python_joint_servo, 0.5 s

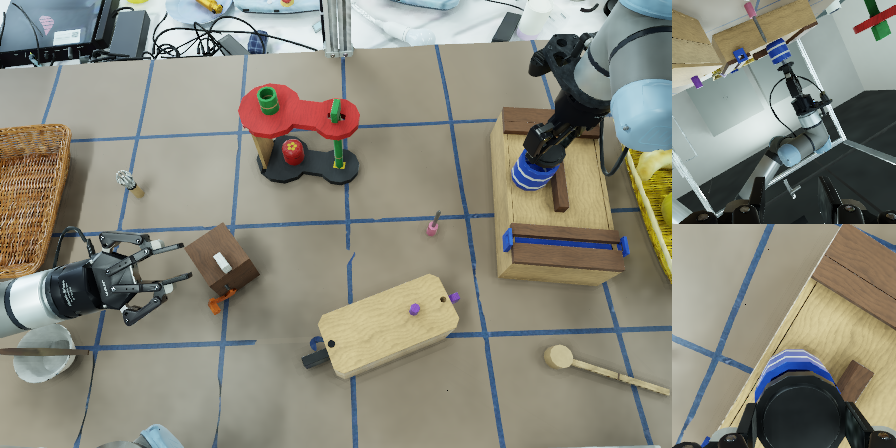R joints 78 -76 99 -116 -89 -36, 589 -351 177, 3 1 -100, 41 -91 0, 61. L joints -47 -98 -127 -142 31 33, 384 238 250, 22 -97 5, 86 22 46, 40. Camera 174 -3 817, 41 3 -91, -3 -100 -4
right.servo_j([1.368, -1.325, 1.728, -2.021, -1.552, -0.634])
right.gripper.move(0.061)
left.servo_j([-0.815, -1.706, -2.216, -2.476, 0.546, 0.576])
left.gripper.move(0.040)

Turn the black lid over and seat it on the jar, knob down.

right.servo_j([1.368, -1.316, 1.744, -2.046, -1.552, -0.632])
right.gripper.move(0.020)
